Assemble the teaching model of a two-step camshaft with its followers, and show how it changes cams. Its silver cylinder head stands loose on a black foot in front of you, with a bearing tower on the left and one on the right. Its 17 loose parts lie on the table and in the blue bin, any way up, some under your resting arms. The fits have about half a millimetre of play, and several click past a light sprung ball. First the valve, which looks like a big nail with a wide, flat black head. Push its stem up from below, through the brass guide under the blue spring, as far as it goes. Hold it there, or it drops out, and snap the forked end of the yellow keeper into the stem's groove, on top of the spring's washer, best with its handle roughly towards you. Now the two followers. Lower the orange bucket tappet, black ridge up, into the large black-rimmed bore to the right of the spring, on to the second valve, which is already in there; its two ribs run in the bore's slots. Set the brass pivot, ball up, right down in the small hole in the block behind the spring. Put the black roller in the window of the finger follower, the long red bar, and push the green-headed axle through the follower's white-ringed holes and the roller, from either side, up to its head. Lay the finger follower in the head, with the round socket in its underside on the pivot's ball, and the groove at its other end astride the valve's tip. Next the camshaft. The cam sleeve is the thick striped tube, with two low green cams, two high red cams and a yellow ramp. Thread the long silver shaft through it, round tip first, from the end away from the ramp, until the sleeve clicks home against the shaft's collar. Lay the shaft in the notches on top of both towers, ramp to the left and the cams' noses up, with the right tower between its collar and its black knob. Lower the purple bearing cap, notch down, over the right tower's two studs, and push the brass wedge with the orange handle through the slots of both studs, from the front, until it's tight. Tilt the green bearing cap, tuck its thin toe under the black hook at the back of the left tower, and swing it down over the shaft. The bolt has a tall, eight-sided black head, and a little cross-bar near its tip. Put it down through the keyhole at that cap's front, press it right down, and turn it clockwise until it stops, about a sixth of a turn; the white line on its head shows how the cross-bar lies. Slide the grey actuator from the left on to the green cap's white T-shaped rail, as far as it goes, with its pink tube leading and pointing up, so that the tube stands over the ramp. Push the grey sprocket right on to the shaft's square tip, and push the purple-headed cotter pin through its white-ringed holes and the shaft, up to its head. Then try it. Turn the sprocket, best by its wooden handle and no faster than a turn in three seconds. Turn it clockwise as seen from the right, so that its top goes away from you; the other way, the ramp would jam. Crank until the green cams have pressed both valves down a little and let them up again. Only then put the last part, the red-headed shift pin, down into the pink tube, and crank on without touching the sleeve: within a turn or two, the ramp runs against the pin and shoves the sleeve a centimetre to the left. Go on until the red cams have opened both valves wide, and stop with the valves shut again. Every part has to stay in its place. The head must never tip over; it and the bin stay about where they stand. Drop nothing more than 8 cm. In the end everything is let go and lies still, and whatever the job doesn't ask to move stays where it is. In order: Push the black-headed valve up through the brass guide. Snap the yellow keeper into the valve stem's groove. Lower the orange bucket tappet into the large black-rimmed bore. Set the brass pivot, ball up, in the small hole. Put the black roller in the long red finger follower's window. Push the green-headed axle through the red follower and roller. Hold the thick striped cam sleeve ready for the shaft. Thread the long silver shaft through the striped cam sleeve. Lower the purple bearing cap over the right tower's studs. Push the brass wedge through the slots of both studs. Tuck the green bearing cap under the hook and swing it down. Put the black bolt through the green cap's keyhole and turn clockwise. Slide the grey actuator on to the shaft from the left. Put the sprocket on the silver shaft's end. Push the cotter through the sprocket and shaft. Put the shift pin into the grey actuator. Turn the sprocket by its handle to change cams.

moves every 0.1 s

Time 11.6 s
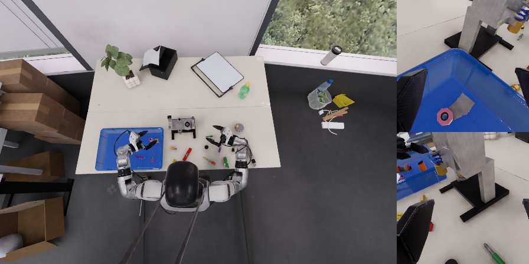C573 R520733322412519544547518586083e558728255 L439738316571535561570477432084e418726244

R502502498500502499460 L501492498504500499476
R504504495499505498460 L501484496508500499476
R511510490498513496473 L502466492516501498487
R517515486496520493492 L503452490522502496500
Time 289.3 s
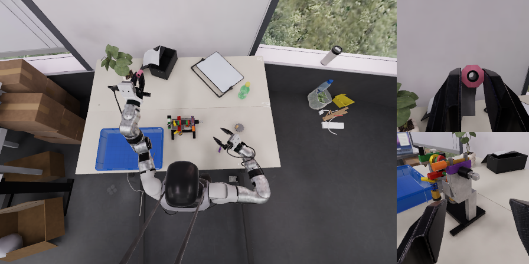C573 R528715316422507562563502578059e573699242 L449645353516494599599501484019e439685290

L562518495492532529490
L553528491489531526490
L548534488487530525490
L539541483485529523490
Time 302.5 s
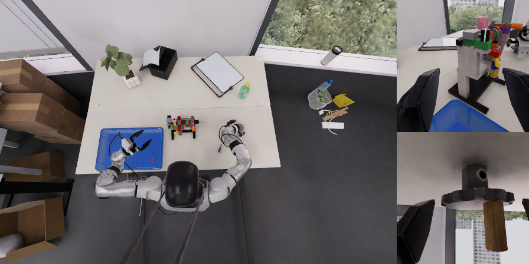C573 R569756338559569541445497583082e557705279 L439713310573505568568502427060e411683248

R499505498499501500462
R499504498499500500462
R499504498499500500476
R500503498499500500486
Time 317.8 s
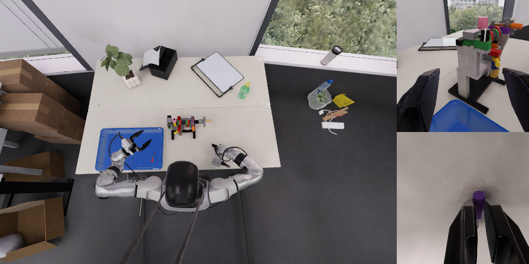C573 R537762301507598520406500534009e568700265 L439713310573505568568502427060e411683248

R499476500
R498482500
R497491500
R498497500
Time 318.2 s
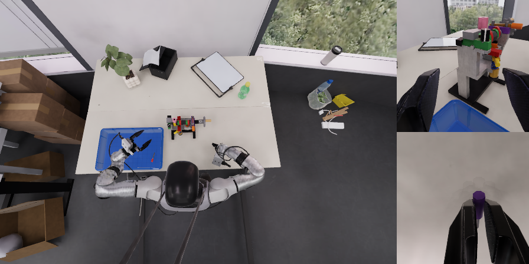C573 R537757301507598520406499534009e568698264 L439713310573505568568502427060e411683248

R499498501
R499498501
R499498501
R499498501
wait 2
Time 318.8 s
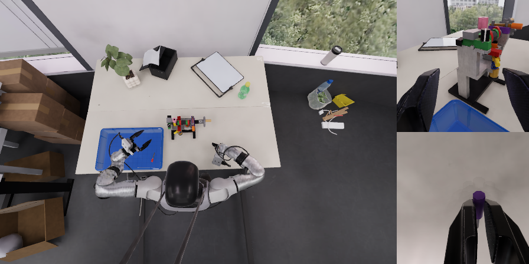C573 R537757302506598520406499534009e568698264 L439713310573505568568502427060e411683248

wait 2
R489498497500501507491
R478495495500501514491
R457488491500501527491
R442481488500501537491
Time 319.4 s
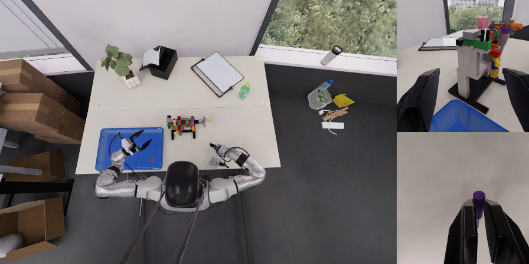C573 R528754299487597520409480535009e569697263 L439713310573505568568502427060e411683248

R434470488500503543491
R433461489500504545491
R437451492500506545491
R441446493499507545491
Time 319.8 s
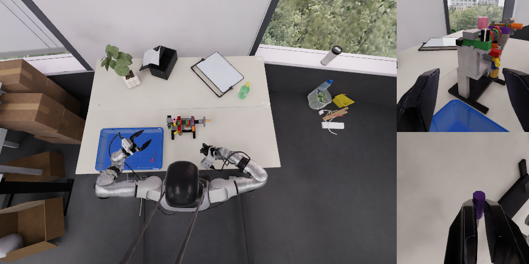C573 R505741296441577523433437539009e570696259 L439713310573505568568502427060e411683248

R449438497498508545491
R455434499497509545491
R466429503495512545491
R472427506494513546491e500513497
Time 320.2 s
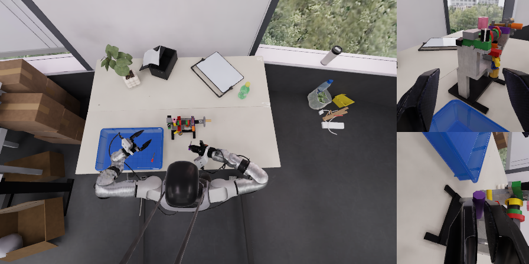C573 R491718297412537531480414546009e571697258 L439713310573505568568502427060e411683248

R484426512491516547491e500516498
R492424517491518547491
R505431525488521545491
R512438529485522544491
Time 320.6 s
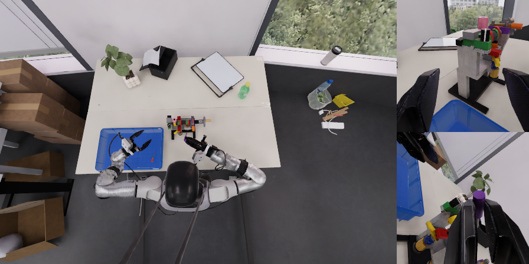C573 R488692303414490549539425553009e570702259 L439713310573505568568502427060e411683248

R521454535482524541491
R525467537480524537491
R528485538477525532491
R528496538476525527491
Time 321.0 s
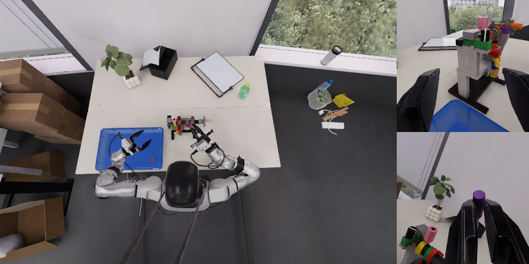C573 R496680315441470575580464548009e566708266 L439713310573505568568502427060e411683248

R526511536474524522491
R524520534473523519491
R521533532471523513491
R518538528471522510491
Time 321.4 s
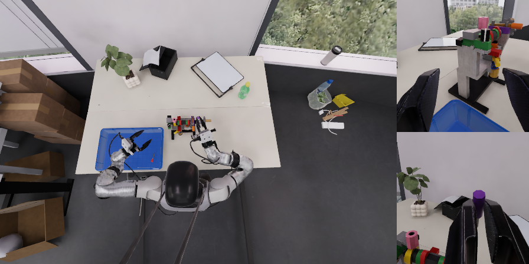C573 R503685325470486594595497530009e559710274 L439713310573505568568502427060e411683248

R514542522472521505491
R511543518473519502491
R506535512479514499491
R503528509484510497491
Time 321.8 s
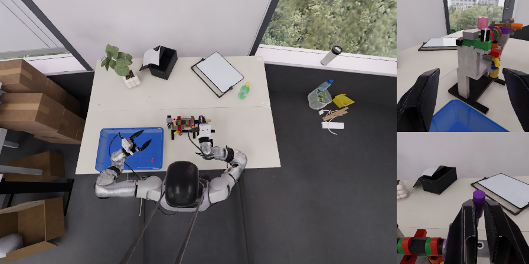C573 R507697331489513599599506510009e553711280 L439713310573505568568502427060e411683248

R502516505491506498491
R501508503496503499491
R500503501
R500501501
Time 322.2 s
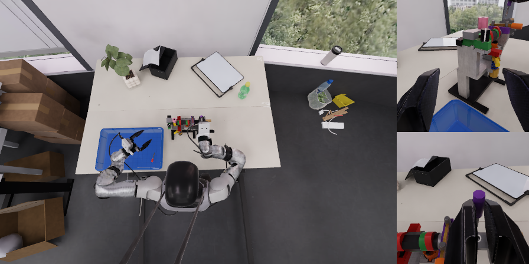C573 R507700332493519598600505506009e552710281 L439713310573505568568502427060e411683248

hold
hold
hold
hold
hold
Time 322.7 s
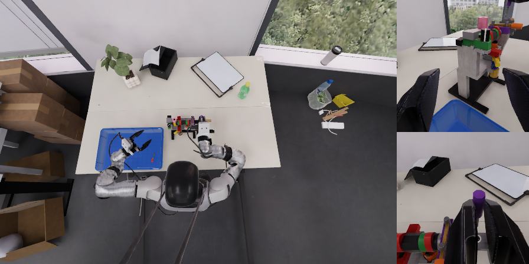C573 R507700332493518598600505506009e552711281 L439713310573505568568502427060e411683248

hold
R500502500
R500505499
R500507499
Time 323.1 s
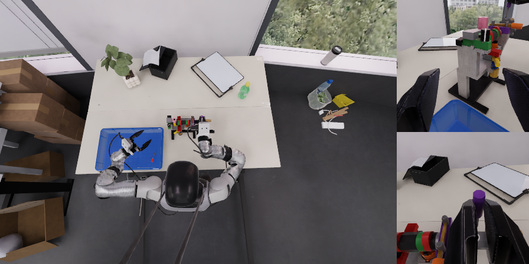C573 R508702332495519598600505505009e552711281 L439713310573505568568502427060e411683248

R500507498500501500491
R499506498
R499506498
R499507498
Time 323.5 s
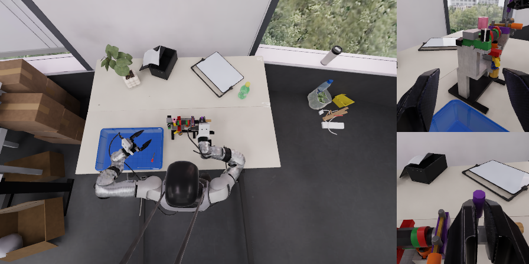C573 R508705332496520598600505503009e552713280 L439713310573505568568502427060e411683248

R499506498501500500492
R498503498
R498500498
R497499498
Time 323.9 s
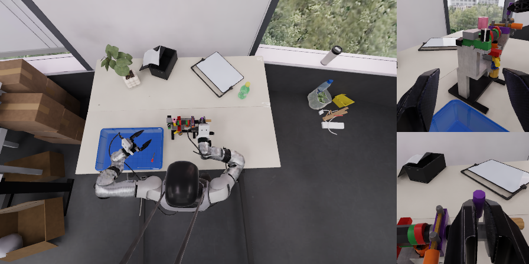C573 R508706332497519598600505502009e552715279 L439713310573505568568502427060e411683248

R498499499
R498499499
hold
hold
hold
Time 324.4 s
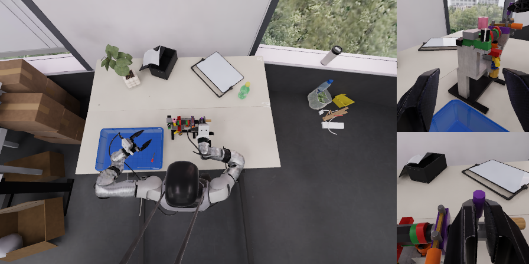C573 R508706331496519598600505503009e552715279 L439713310573505568568502427060e411683248

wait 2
R500500500
R500501501
R500502501
R500504501
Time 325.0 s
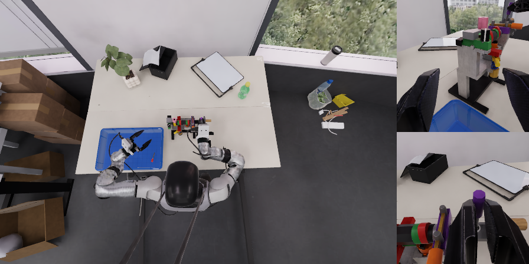C573 R507706331495518598600505504009e552715279 L439713310573505568568502427060e411683248

R500505501
R500505501
R501505502
R501505502
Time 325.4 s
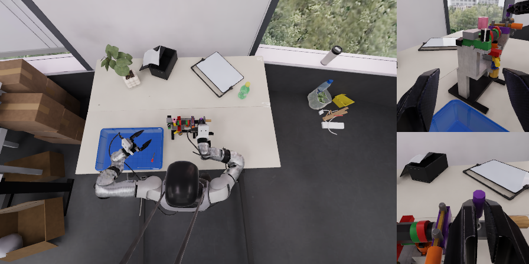C573 R507707331495518598600505504009e552716278 L439713310573505568568502427060e411683248

R501504501
R501503501
R500502500
R500502500
R501502500
R500503501
R500502500
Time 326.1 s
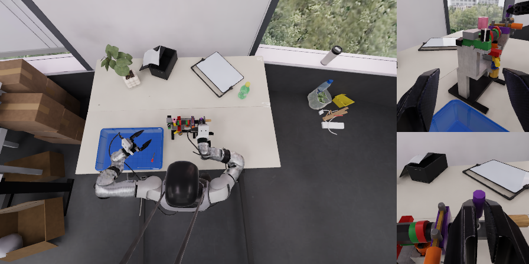C573 R507707332496518598600505503009e552716278 L439713310573505568568502427060e411683248

R501502500
R501502500
hold
hold
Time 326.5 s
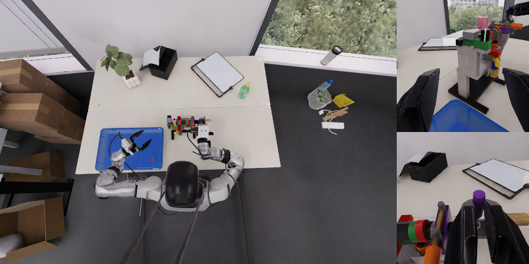C573 R507708332496519598600505503009e552716278 L439713310573505568568502427060e411683248

hold
R500501500
R500502500
R500503501
R500504501500501500491
R500503501
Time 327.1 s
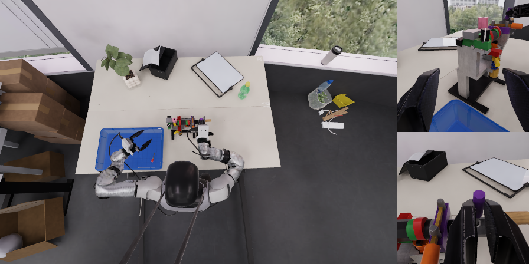C573 R507709332496519598600505503009e552717278 L439713310573505568568502427060e411683248

R500503500
hold
hold
hold
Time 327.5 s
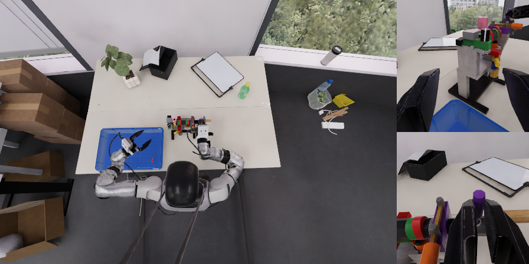C573 R507710332496519598600505503009e552717277 L439713310573505568568502427060e411683248

hold
R499503501
R499505501
R500507501
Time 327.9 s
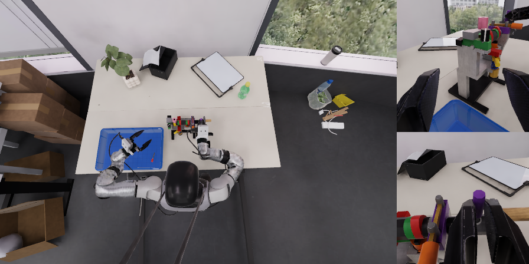C573 R507711332497519598600505503009e551718277 L439713310573505568568502427060e411683248

R500507501
R500506501
R499505501
R499504501
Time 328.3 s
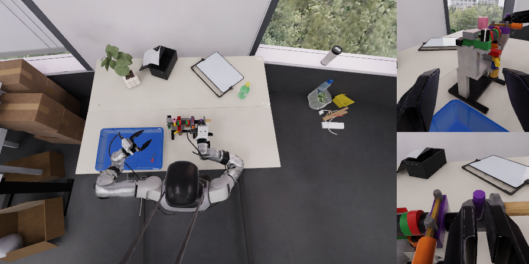C573 R507713332496519598600505503009e552719276 L439713310573505568568502427060e411683248

R500503501
hold
hold
hold
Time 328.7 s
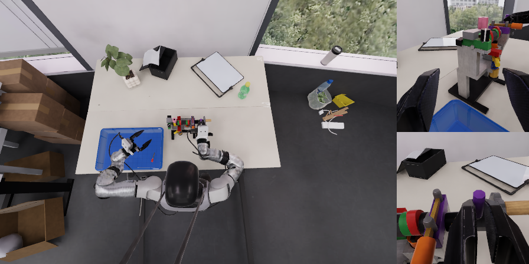C573 R507713332497519598600505503009e551720276 L439713310573505568568502427060e411683248

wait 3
R500500500500501500491
R500499500501501501491
R500499500501501501514
R500499500500500501510
R500499500500500501507
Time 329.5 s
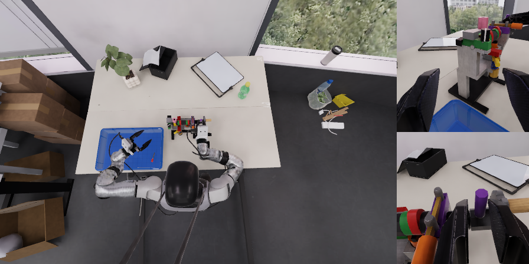C573 R507714332496519598600506503018e551720276 L439713310573505568568502427060e411683248

R501497500
R501497500
R501497500
R501497500
R501497500
R501498500
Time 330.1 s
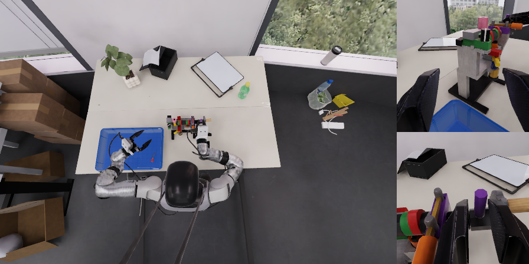C573 R507714332496519598600506503018e551720276 L439713310573505568568502427060e411683248

hold
hold
hold
R500499498 L501504494503505505479
R501499496 L501508487506510511479
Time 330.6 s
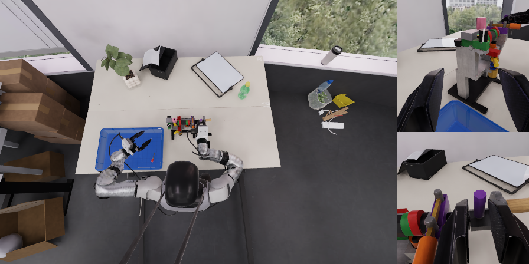C573 R507713332497518598600507502018e551720276 L440713309575505566566505425046e411684248

R501498491 L501516477511520522488
R500499487 L501521469515527530500
R499500482 L500526467518531536500
R498500479 L499527466519532538500
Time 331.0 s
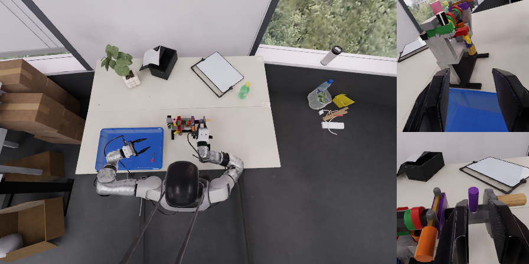C573 R508711328499517599600507500018e552720275 L440720299587523543533537413040e410685250

R499499478499496501540 L499525470517530534500
R500498478500494502540e507506488 L499520476515527529500
R503495484502490505527e518503478 L499516482512522523500
R504490489504486508507 L499515485511519521500
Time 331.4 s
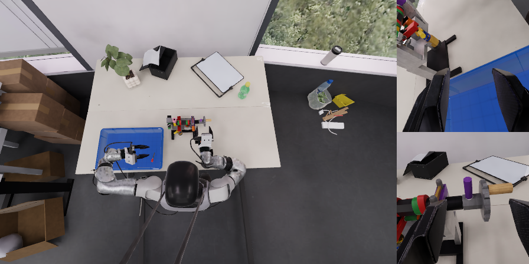C573 R511711322493516598599510505059e556721269 L440727291586547522490557418040e410686252

R505488493506484508500 L499513488510516518500
R504486494506484509500 L498512489509515517500
R505486496507485507500 L498511490508514516500
R506485497508485506500 L498511491508514516500
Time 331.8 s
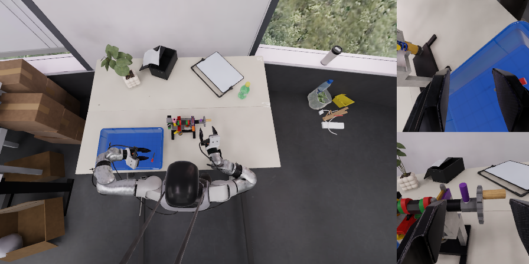C573 R514708320476510597596517522059e566717256 L439731287578561513464561429040e411684251

R507488497508486504500 L498513491509515517500
R510489498508486502500 L498513492509515518500
R510491498508486501500 L497515491511518521500
R511492499507486500500 L497517491512520523500
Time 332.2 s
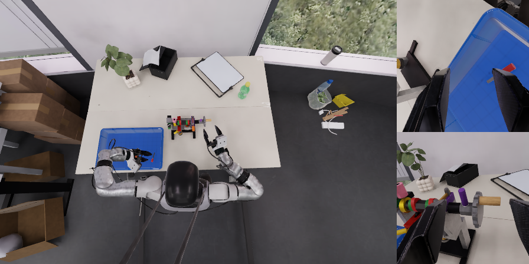C573 R518706319462502592591517538059e570712245 L439735284565576507439558446040e411682249

R512495499507486499500 L496521491514525528500
R512499498506485498500 L496523492516528531500
R514503497505484496500 L495524494518530534500
R514506497505483495500 L495524496519531535500
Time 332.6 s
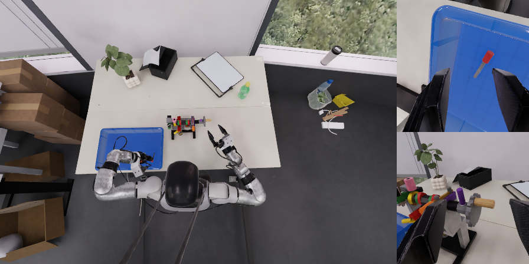C573 R523706319446497584583512554059e571709239 L437743281536593507409536480040e412680245

R513512495503482493500 L495522499519530533500
R514516495501482492500 L496519501518528530500
R513520493499482492500 L497514503514521523500
R511520492498483492500 L498510502510515516500
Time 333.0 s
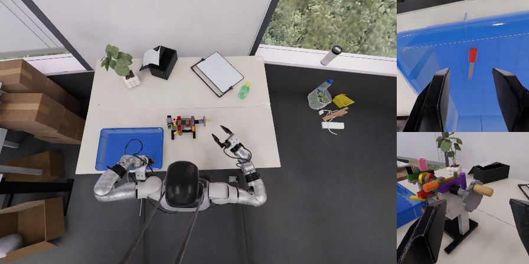C573 R527710317429501571571503571059e571708239 L436749281508598519401506513040e412680244

R507518493497486494500 L498506501505508509500
R504516495496490495500 L499503500502504504500
R502510497497494498500 L500502500
R501507497497497499500 L500502499
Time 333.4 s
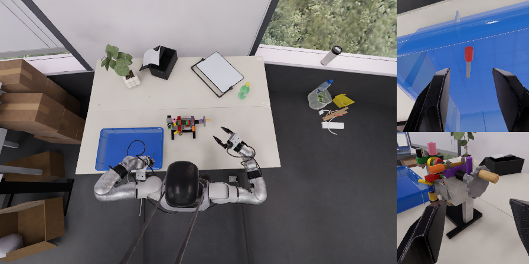C573 R528714316423506563563500577059e571707241 L435750281504597522402500518040e412680245

R501504497498498500500 L500502499
R500503497 L500502499
R500503498
R500502498
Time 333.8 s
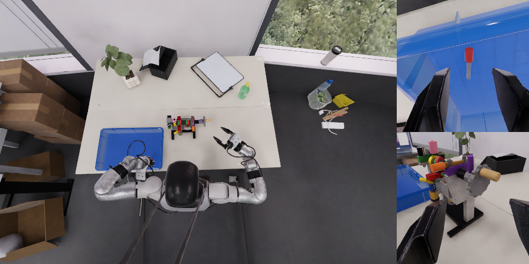C573 R528714316422507562562500578059e571707241 L435750281504598522402500519040e412680245

R501502498
hold
hold
hold
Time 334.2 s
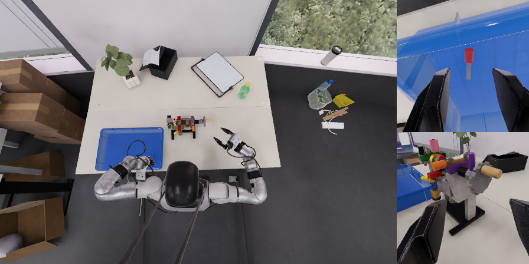C573 R528715316422507562562501579059e571707241 L435750281504598522402500519040e411681246

hold
L500511502498500500500
L499521504497501500500
L498525506
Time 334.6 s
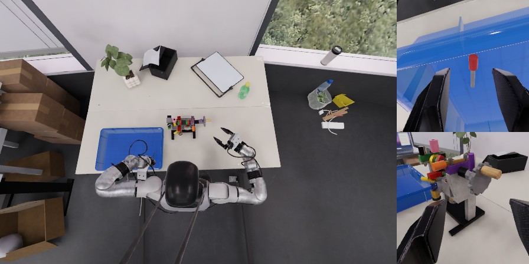C573 R528715316422507562562501578059e571707241 L436755281505598518402501521040e411682249

L497522506
L498516505
L499512505
L499505504
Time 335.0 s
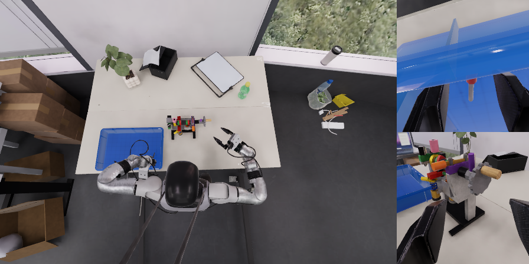C573 R528715316422507562562501578059e571707241 L435761283504598518402500520040e411685254

L499502502
L498500501501499500461
L499500501501500500461
L499499501500500500476
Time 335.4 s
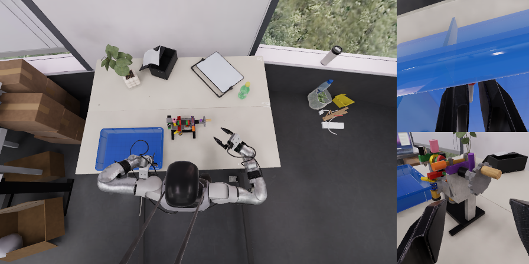C573 R528715316422507562562501578059e571707241 L435761283504598519402500520010e411686254

L499499500500500500491
L499499500500499500491
L500499501500500500491
L501495501
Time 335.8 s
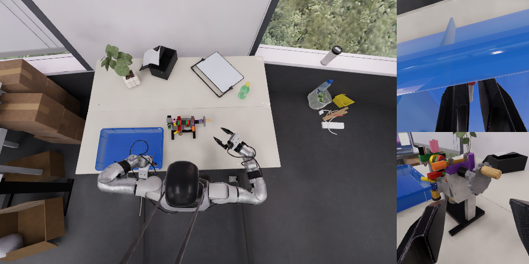C573 R528715316422507562562501578059e571707241 L435761283503598519402500520010e411685253

L500490501
L501482501
L502477499
L502483499
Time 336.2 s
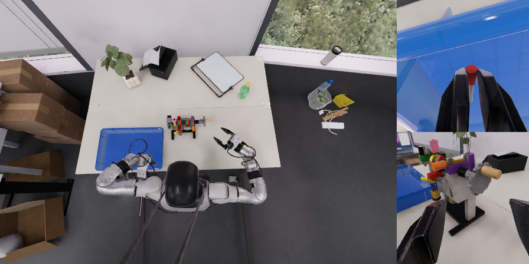C573 R528715316422507562562501578059e571707241 L434755284503598520402499520010e411683251

L503492498
L502498499
hold
hold
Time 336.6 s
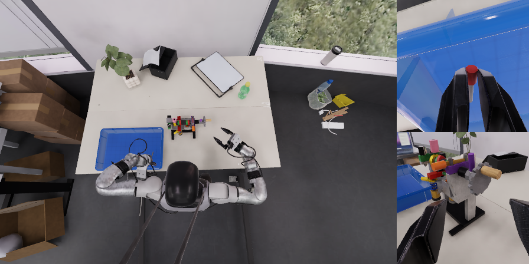C573 R528715316422507562562501578059e571707241 L435754283503598519402499521010e411683250

hold
hold
hold
hold
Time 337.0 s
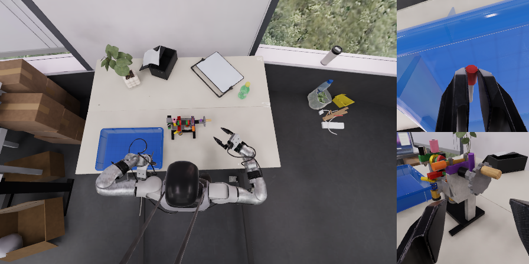C573 R528715316422507562562501578059e571707241 L435754283504598519402500520010e411683250

hold
R499500498496499505472 L501494510504496497491
R498501495493498510472 L503489520507493494491
R495502494484496521484 L507477538512486488491
